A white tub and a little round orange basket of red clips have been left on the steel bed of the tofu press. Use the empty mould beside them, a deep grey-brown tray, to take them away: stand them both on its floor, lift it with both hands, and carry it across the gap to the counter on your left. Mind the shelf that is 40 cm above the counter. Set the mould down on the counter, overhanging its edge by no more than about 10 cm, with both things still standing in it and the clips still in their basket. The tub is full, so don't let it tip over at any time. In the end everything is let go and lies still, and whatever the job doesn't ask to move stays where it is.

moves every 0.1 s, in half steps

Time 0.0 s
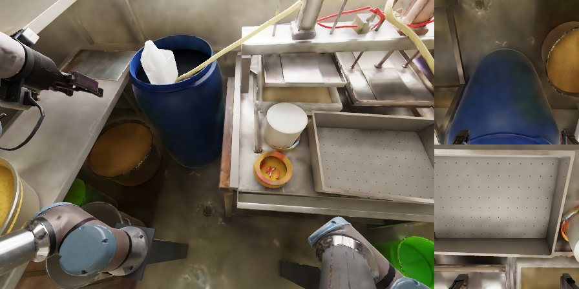C558 R622578314511587547401503516087 L401584349505589545401499514088

R478514501500498500469 L524508504501508498500
R457528502500496500469 L549518510501516498500
R414556505497490501469 L597534518504532495500
R380578506497486501490 L637550525504544495500
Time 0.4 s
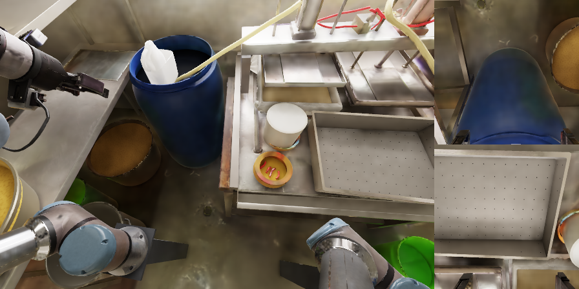C558 R617581314509588547401503514073 L407586350509589545402500520088

R348598507497484501476 L671562531504556493500
R329612507497482501491 L693570534505564491500
R316620507496480501500 L707574537506570489500
R310624507496480501500 L714576537508574490500
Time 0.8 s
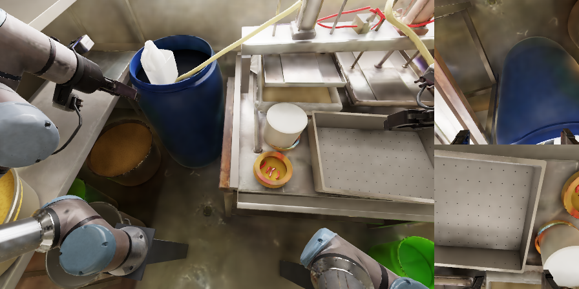C558 R597594315505588546400503506057 L429594354523587543410502544088

R308626506496478501500 L718578536508578490500
R306626506495478502500 L718578536508578490500
R306628506497478503500 L719578534508580490500
R304628505497480503500 L719578534508580490500
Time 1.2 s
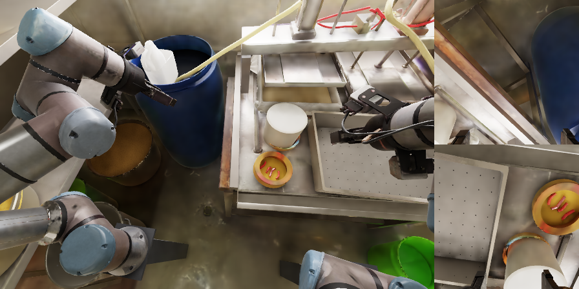C558 R574609317501589545400502497057 L455603359539585535429504571088

R304628505497480503500 L719580534508580490500
R304630505496480501500 L718578536508580488500
R310636505496480501500 L720576537506580487500
R317644505496480501500 L718576536506580487500
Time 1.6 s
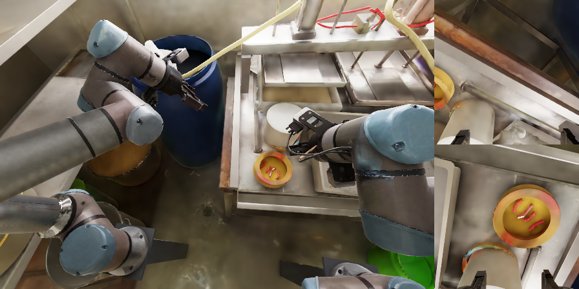C558 R551625318496590543401501489057 L481612363553582522457504590088

R335662507497482501500 L718576536506578487500
R353676509497484501500 L717578538508578488500
R387690510497488501500 L714576537508574488500
R418698512497492501500 L712576536508572490500
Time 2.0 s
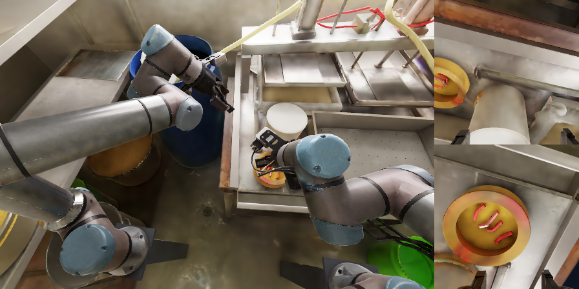C558 R533645320493590542402500482057 L507622368561579505488503599088

R448676510 L686568531505562491500
R470652507 L660558527504552493500
R486606504 L610542518504536495500
R493566502 L570526511501522496500
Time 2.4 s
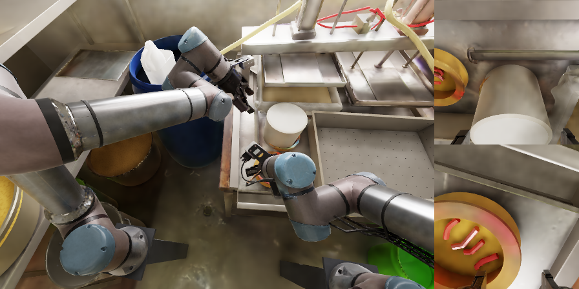C558 R528664321492591541402500480057 L527629371563577493511501599088

R498536499 L538514507501512498500
R498518499 L520508503501506498500
R498508499 L510504501
R498504499 L506502500
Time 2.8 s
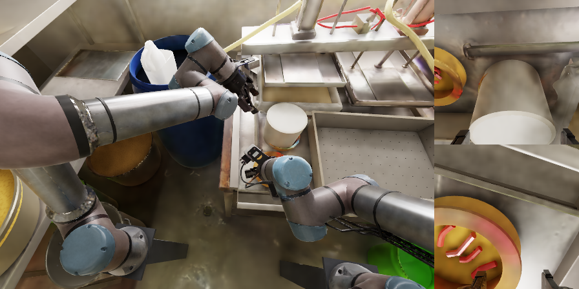C558 R528667321492591541402500480057 L530630372563577491515500599088

hold
hold
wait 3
R502506501
R501514503
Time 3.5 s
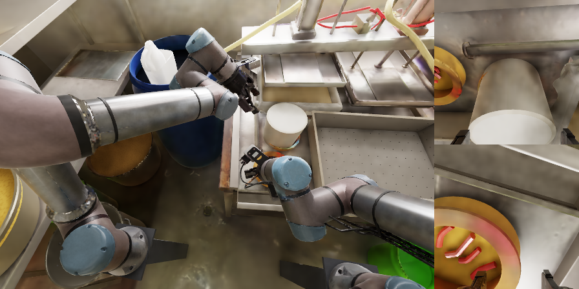C558 R528667321492591541402500480057 L531630372564577490515500599088

R503520503
R503526503
R503528503
R501530503
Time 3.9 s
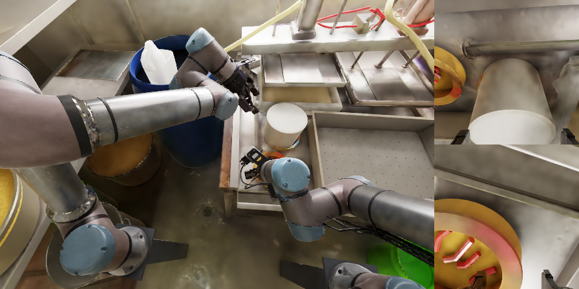C558 R528670321492591541402500480057 L531630372564577491515500599088

R501530503
R501530503
R501530503500500500480
R502530501500500500480
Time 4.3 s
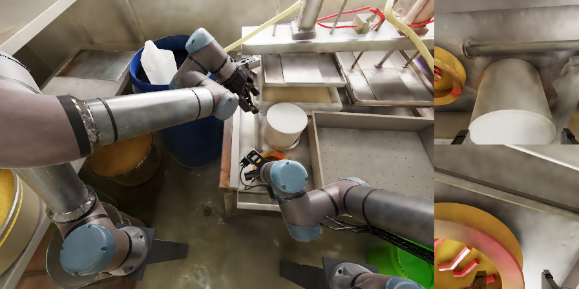C558 R528674321492591541402500480056 L531630372564577491515500599088

R502520501500500500460
R502512501500500500460
R502504501500500500460
R502502501500500500464
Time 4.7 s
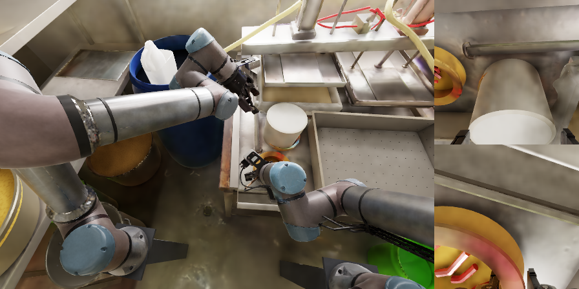C558 R528676321492591541402500480026 L531630372564577491515500599088

R500500500500500500472
R500500500500500500476
R500500500500500500476
R501478498500500500476
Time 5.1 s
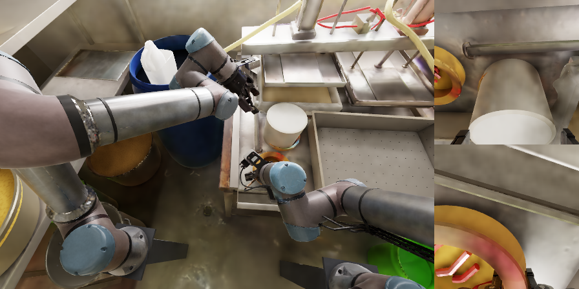C558 R528676321492591541402500480024 L531630372564577491515500599088

R501458496
R501410490
R501370485500502500490
R509336480
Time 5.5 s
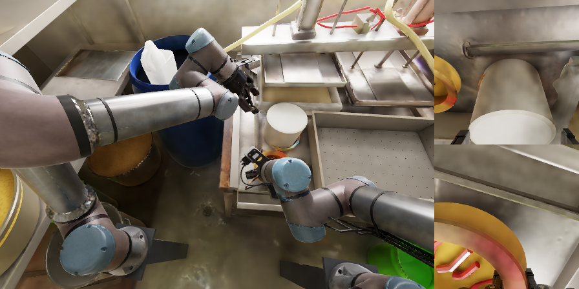C558 R528667320492591541402500480023 L531630372564577491515500599088

R519312475
R551326475500496500490
R581346479500490500490
R627390486500482500490
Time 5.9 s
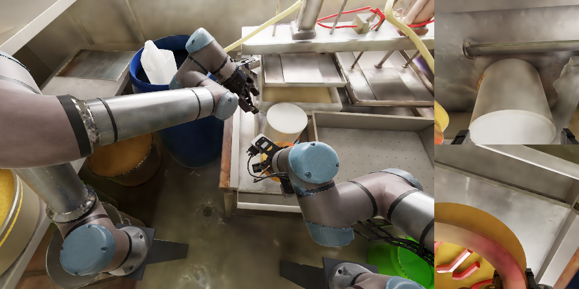C558 R533647318492591540402500479023 L531630372564577491515500599088

R663428494500476500490
R690458499500472500490
R707480501500468500490
R715490501502466501490
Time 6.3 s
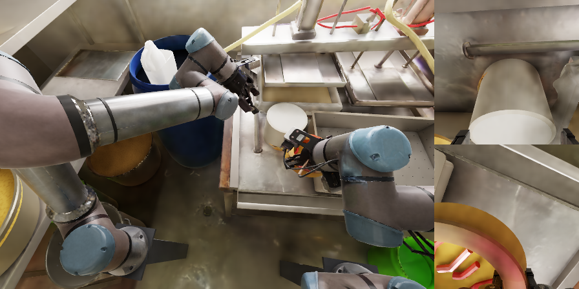C558 R555640318487591539405500468023 L531630372564577491515500599088

R721494503501466503490
R723496504501466503490
R723498504501466503490
R724494506504464501490
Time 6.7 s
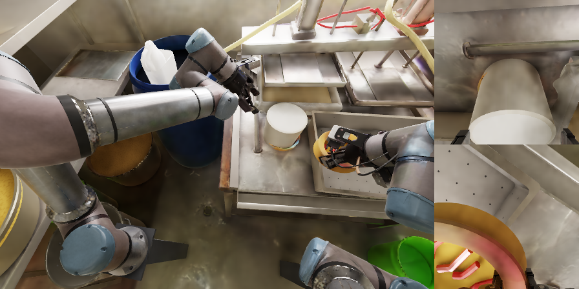C558 R582640319481591536411500455023 L531630372564577491515500599088

R724494506504464501490
R726496505504464501490
R726496505502464501490
R728500506502466501490
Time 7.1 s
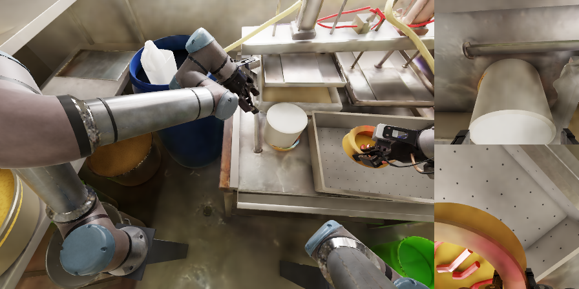C558 R609640320476591533419500442023 L531630372564577491515500599088

R729502504502466501490
R728514506502470501490
R728522506502474501490
R722538506502480501490
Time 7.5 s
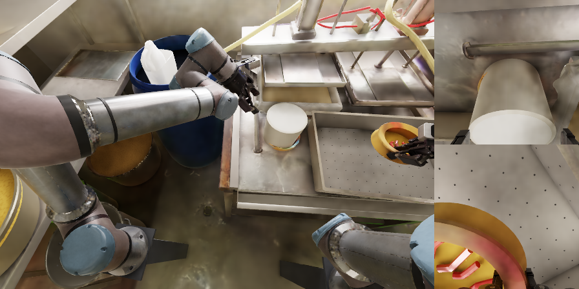C558 R636641321471591531427500432023 L531630372564577491515500599088

R716550506502484501490
R687554504500490500490
R659554503500492500490
R611540502
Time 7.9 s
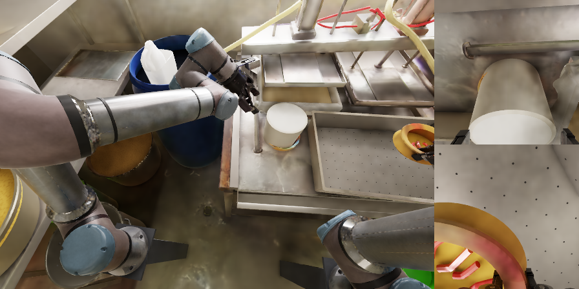C558 R659647321469591529431500428023 L531630372564577491515500599088

R571526501
R540514501
R521508501
R508502501
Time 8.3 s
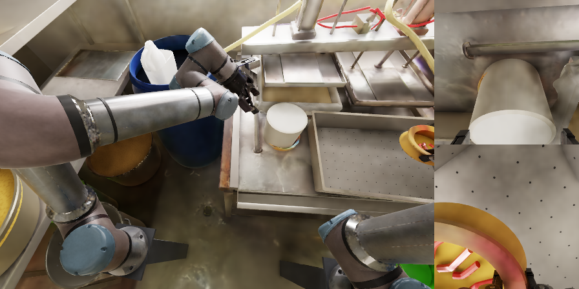C558 R666650321469591529431500427023 L531630372564577491515500599088

hold
R496498501
R494496500
R494496500
R494498500
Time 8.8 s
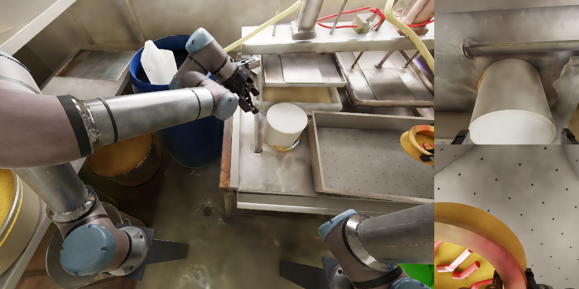C558 R667649321469591529431500427023 L531630372564577491515500599088

R494498500
R494500500
hold
hold
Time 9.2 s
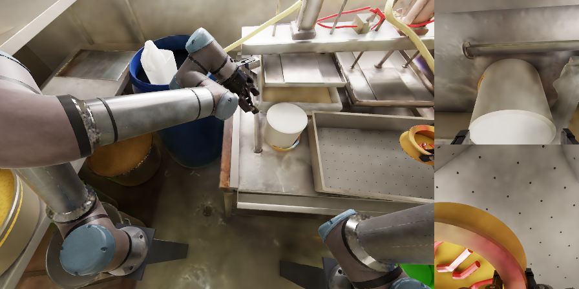C558 R666649321469591529431500427023 L531630372564577491515500599088

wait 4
R501520503
R499540502
R499574504
R496600505
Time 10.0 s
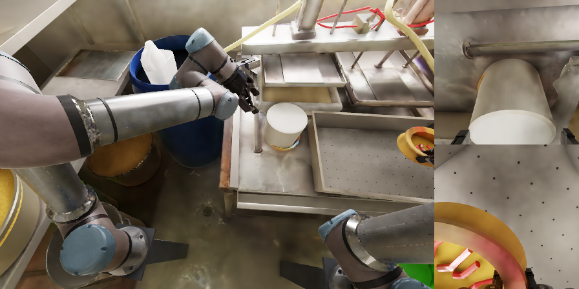C558 R666653322469591529431500427023 L531630372564577491515500599088

R496604505
R497602503
R497582501
R497564501
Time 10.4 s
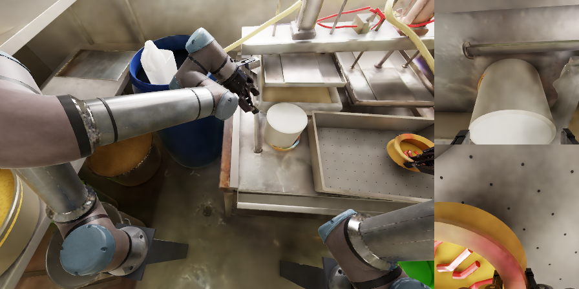C558 R666665322469591529431500427023 L531630372564577491515500599088

R500548500
R500540500
R500528500500502500527
R500520500500502500527
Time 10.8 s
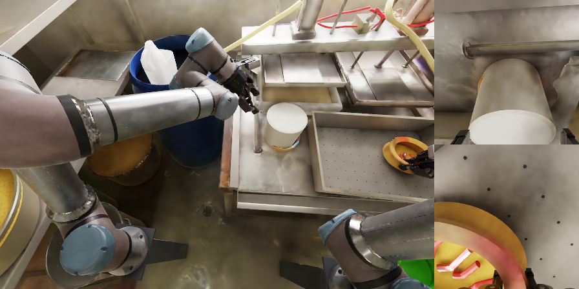C558 R665670322469591529431500427023 L531630372564577491515500599088

R500512500500502500527
R500506500500500500527
R500504500500500500526
R500502500500500500511
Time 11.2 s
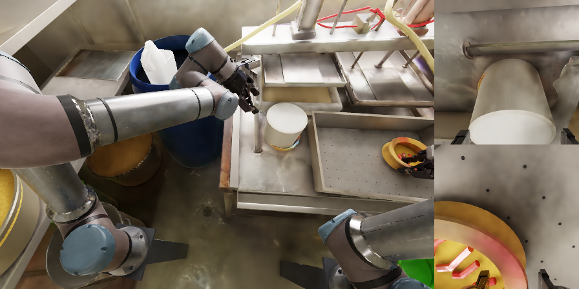C558 R665671322469591529431500428050 L531630372564577491515500599088

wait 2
R500474500 L500502500
R500448500 L502504501
R497396501500500500537 L504506499
R497352503500498500537 L506510500
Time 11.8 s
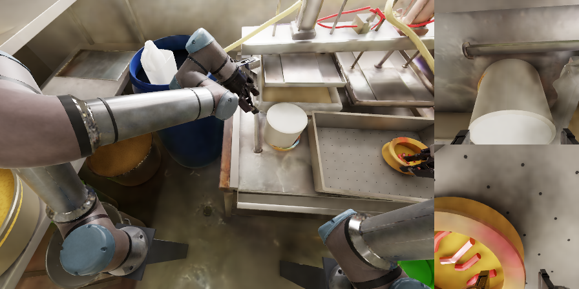C558 R665666322469591529431500428050 L531630372564577491515500599088

R472328514501494503537 L511514499
R449316525503490503537 L513516498
R404338547504480506529 L516520497
R368364565506474508515 L518524498
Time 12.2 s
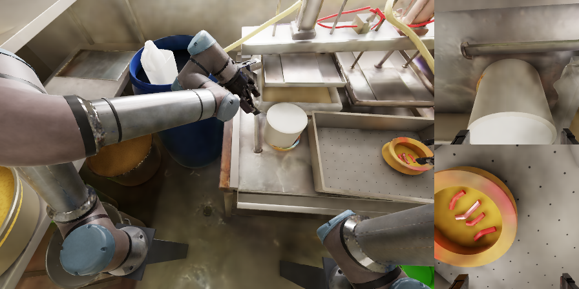C558 R660646325467590528434499425087 L532632372564577491515500599088

R335408581506468513500 L522528497
R315444591507462515500 L524532498
R302476597507460515500 L525534496
R295494599507458515500 L527534496
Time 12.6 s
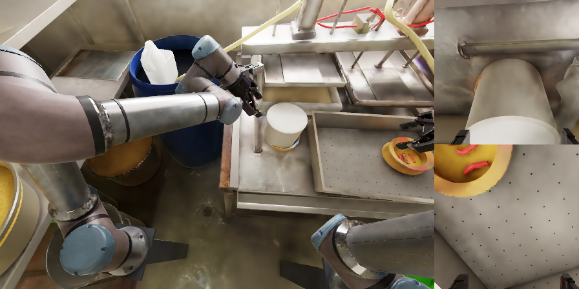C558 R639638336457587525446498416087 L535636372564577491515500599088

R293506601509458516500 L525532496
R290514602507458517500 L524532498
R290516602509458518500 L522528497
R290518602509458518500 L520526498
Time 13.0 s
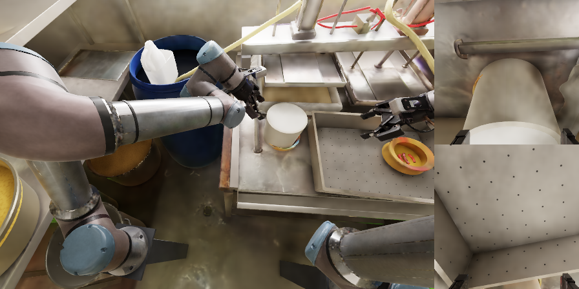C558 R614639348447583520462498408087 L537639371564577491515500599088

R294518601507458515500 L518522498
R298518598507460515500 L515518499
R325516586506464513500 L513514498
R348512573507470511500 L511512498
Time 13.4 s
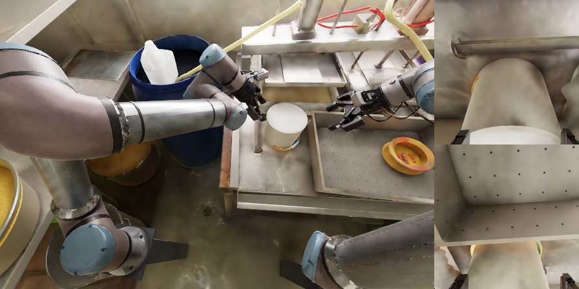C558 R590642360440579513478499402087 L539642371564577491515500599088

R397508549504480508500 L507508498
R435504531502488505500 L505506498
R464502517501494503500 L504502499
R482500509
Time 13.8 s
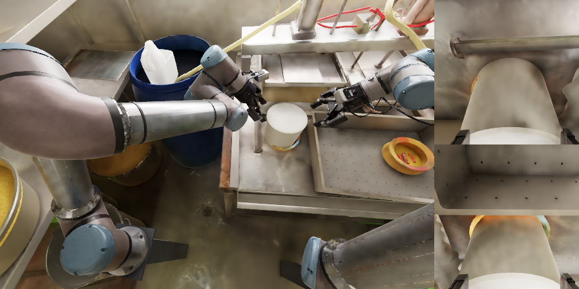C558 R580643365437577510484500401087 L540642371564577491515500599088

R492498506
R497498503
hold
hold
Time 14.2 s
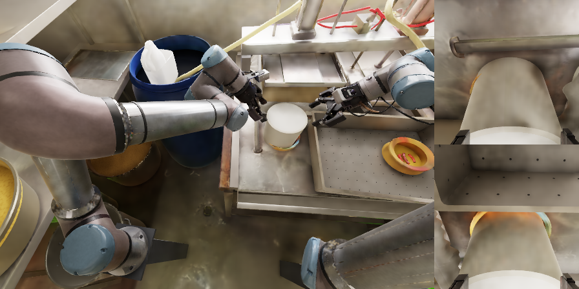C558 R579643365437577510485500401087 L540642371564577491515500599088

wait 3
R500508500 L501508498
R498516499 L503516499
R498522499 L504524499
R496530499 L505528498
R494532500 L505532498
